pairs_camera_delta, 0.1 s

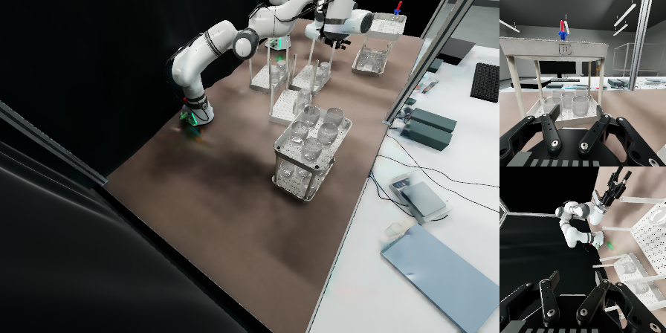R 368 -782 1057, -29 -59 75, 12 76 64, 79. L 713 -877 1442, 77 55 -33, -64 66 -40, 81. Camera 861, -7 -57 -82

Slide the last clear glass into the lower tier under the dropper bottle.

done
